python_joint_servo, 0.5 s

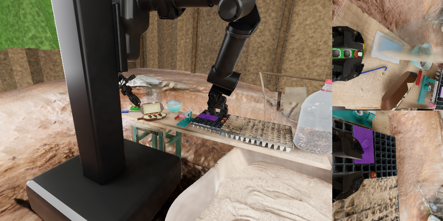R joints 51 -77 16 -106 -75 -21 -15, 267 -425 100, 68 7 -73, -2 -99 -11, 30. L joints 6 47 -26 -95 5 12 -40, 324 204 52, 24 -60 -77, -93 -37 0, 18. Camera -701 -649 447, 82 48 -32, 51 -86 0
right.servo_j([0.890, -1.338, 0.279, -1.855, -1.311, -0.367, -0.254])
right.gripper.move(0.030)
left.servo_j([0.106, 0.827, -0.460, -1.654, 0.093, 0.212, -0.704])
left.gripper.move(0.018)

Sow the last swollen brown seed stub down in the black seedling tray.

right.servo_j([0.909, -1.194, 0.267, -1.868, -1.295, -0.439, -0.062])
right.gripper.move(0.032)
left.servo_j([0.142, 0.871, -0.396, -1.784, 0.208, 0.309, -0.752])
left.gripper.move(0.000)
